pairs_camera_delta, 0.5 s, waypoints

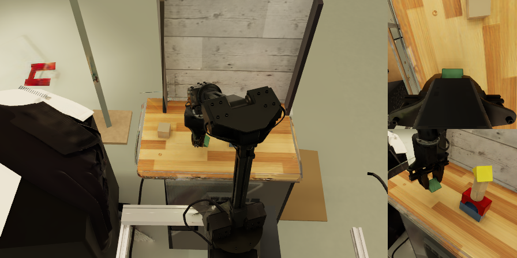R 16 20 919, -1 61 80, 21 -78 59, 29. Camera 809, 0 -60 -80

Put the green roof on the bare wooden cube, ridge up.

position x=-56 y=-33 z=+15 rotation rx=+0.2 ry=-0.8 rz=-2.0 grip=-29
